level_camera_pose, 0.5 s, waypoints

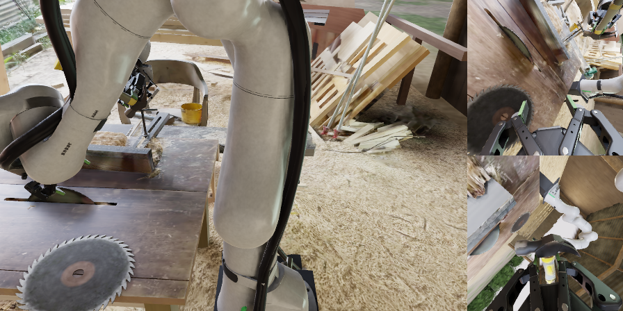R -353 456 1130, 23 19 -96, 74 -67 5, 39. L -393 494 720, 11 76 65, 57 -58 58, 88. Camera 823, 0 51 86, 100 0 0
R412614533523519404574433505039 L402623430511576565557442558088

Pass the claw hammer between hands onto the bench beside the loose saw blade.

R405620498501502400557418499000 L394618436519540590554420525088
